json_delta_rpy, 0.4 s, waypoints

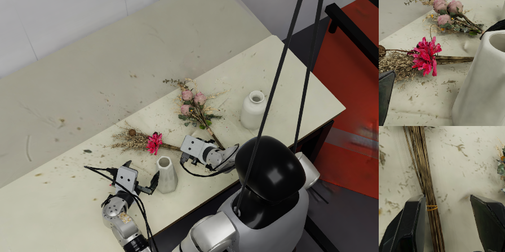R 314 -24 54, 79 11 -61, 43 -80 42, 33. L 295 148 135, 51 -83 -22, -84 -53 4, 82. Camera -256 376 1341, 42 -29 -86, -57 -82 0

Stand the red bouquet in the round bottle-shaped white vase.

{"right": {"position": {"x": 37.3, "y": 9.7, "z": 6.4}, "rotation": {"roll": 17.0, "pitch": 23.3, "yaw": 4.3}, "grip": 0.44}, "left": {"position": {"x": 0.0, "y": 0.0, "z": 0.1}}}
